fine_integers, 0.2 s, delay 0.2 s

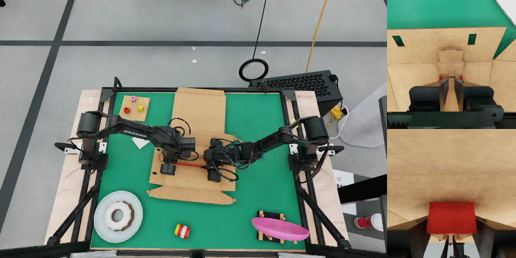R -8 -27 14, 7 70 -71, -100 9 0, 45. L 8 115 33, 1 1 -100, 99 -11 1, 8. Camera -284 9 1012, 40 1 -91, 1 -100 -1
-767,-2692,1367,-16662,18299,6878,4482,758,11496,3262,23368,20956,174,833

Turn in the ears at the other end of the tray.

-756,-2707,1374,-16661,18304,6879,4014,712,11155,3259,23351,20986,196,744
